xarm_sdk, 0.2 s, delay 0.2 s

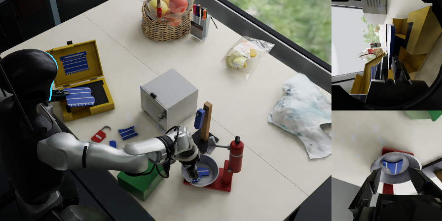R 344 -283 45, 21 -16 -97, 61 79 0, 60. L 202 221 56, 91 -34 -24, -23 8 -97, 8. Camera -203 -794 1200, 42 49 -76, 77 -64 0
right.set_servo_cartesian([343.7, -283.3, 45.4, 179.8, 15.1, 142.3])
right.set_gripper_position(624)
left.set_servo_cartesian([202.1, 220.6, 55.9, -103.8, -0.4, -110.1])
left.set_gripper_position(87)

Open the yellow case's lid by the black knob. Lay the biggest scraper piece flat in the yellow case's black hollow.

right.set_servo_cartesian([345.5, -290.0, 26.4, 179.9, 14.8, 142.2])
right.set_gripper_position(623)
left.set_servo_cartesian([204.6, 220.9, 51.8, -103.8, -0.3, -110.1])
left.set_gripper_position(522)
